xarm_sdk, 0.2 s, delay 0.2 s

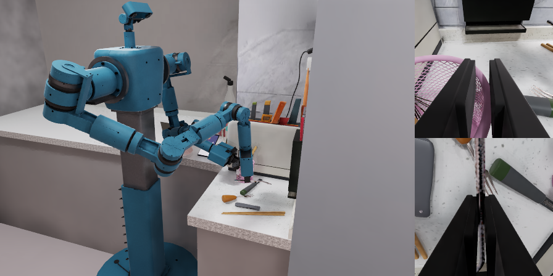R 513 -19 100, 4 23 -97, -28 94 21, 5. L 469 120 96, 95 -10 -29, -10 -99 1, 9. Camera 746 -1150 695, -32 88 -34, 94 34 0
right.set_servo_cartesian([512.6, -19.0, 99.6, 167.7, 5.7, -164.7])
right.set_gripper_position(54)
left.set_servo_cartesian([468.8, 120.4, 95.8, 177.5, -73.0, -3.6])
left.set_gripper_position(110)

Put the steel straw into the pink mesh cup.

right.set_servo_cartesian([511.7, 22.4, 142.2, 147.1, -11.0, -189.7])
right.set_gripper_position(0)
left.set_servo_cartesian([468.7, 120.4, 95.6, 177.5, -73.0, -3.6])
left.set_gripper_position(71)
